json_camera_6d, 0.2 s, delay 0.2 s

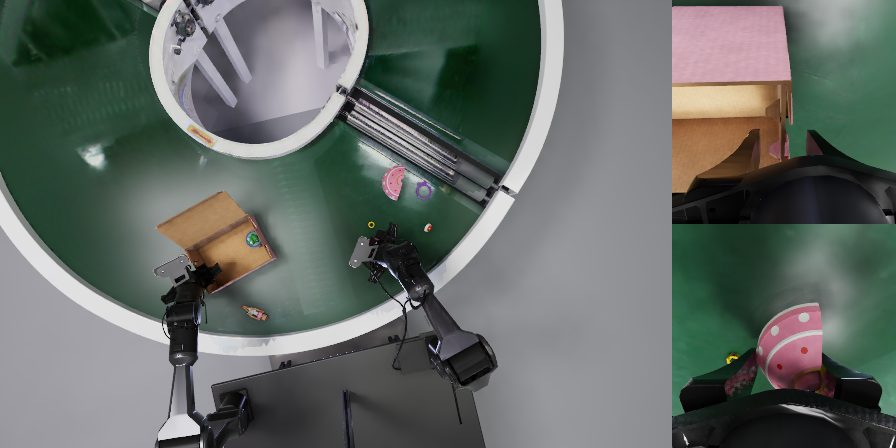R 107 69 1152, -18 -5 98, -35 94 -2, 52. L -365 125 1094, -28 -36 89, -87 49 -7, 36. Camera 1189, 1 -4 -100
{"right": {"position": [0.107, 0.069, 1.152], "rotation": [0.919, 0.349, 0.184, -0.351, 0.936, -0.020], "gripper": 0.052}, "left": {"position": [-0.365, 0.125, 1.094], "rotation": [0.411, 0.791, 0.454, -0.867, 0.493, -0.074], "gripper": 0.036}}

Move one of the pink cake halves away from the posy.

{"right": {"position": [0.052, 0.067, 1.152], "rotation": [0.971, 0.132, 0.200, -0.128, 0.991, -0.034], "gripper": 0.050}, "left": {"position": [-0.365, 0.125, 1.094], "rotation": [0.411, 0.791, 0.453, -0.867, 0.493, -0.075], "gripper": 0.036}}
